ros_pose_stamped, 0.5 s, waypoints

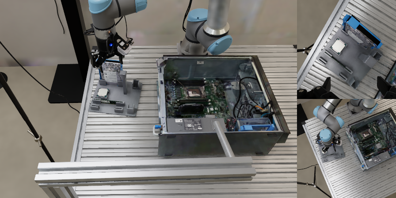R 330 -413 217, -3 2 -100, -49 87 3, 88. Camera 1114 -287 954, -64 2 -77, 3 100 0
pose: {position: {x: 0.3303, y: -0.4130, z: 0.2174}, orientation: {x: 0.253, y: -0.967, z: -0.015, w: 0.011}}
gripper: {position: 0.0876}

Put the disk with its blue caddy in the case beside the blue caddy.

pose: {position: {x: 0.2452, y: -0.4322, z: 0.2146}, orientation: {x: 0.577, y: -0.817, z: -0.012, w: 0.001}}
